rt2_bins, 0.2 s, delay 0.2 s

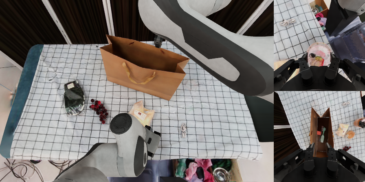R 613 -73 399, 6 -2 -100, -96 28 -7, 34. L 260 -55 89, -14 -32 -94, -92 38 1, 61. Camera 234 11 840, 37 -1 -93, 3 -100 3

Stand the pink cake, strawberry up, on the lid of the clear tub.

0 128 128 128 128 128 128 154 128 128 128 128 128 128 0
